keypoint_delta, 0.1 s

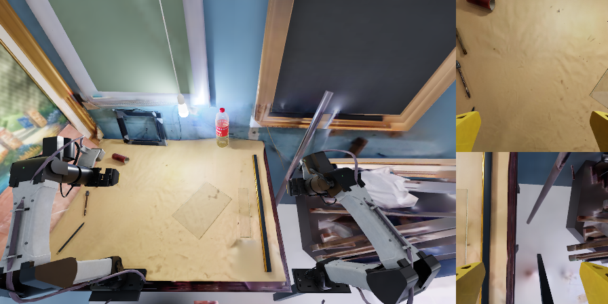R 306 652 387, -1 91 43, 100 -1 3, 81. L -470 571 384, 0 87 49, 100 1 -1, 94. Camera 888, 0 74 67, 100 0 0

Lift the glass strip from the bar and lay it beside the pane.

R468517500508497508499498500
